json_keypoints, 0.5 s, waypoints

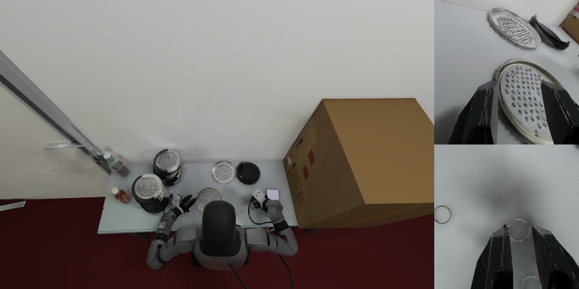R 214 -198 38, 35 38 -86, 72 -69 -1, 19. L 225 151 62, 72 -65 -23, -49 -72 49, 35. Camera -81 24 1197, 50 0 -87, 1 -100 1
{"right": {"points": [172.5, -243.3, 140.8, 200.0, -184.5, 38.1, 228.0, -211.1, 37.6]}, "left": {"points": [138.3, 229.0, 89.7, 211.5, 131.0, 75.3, 238.7, 170.9, 48.5]}}

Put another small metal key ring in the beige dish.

{"right": {"points": [225.9, -67.5, 133.2, 227.5, 6.0, 36.9, 259.5, -3.1, 36.2]}, "left": {"points": [138.3, 229.0, 89.7, 211.3, 130.7, 75.4, 238.9, 171.0, 48.3]}}
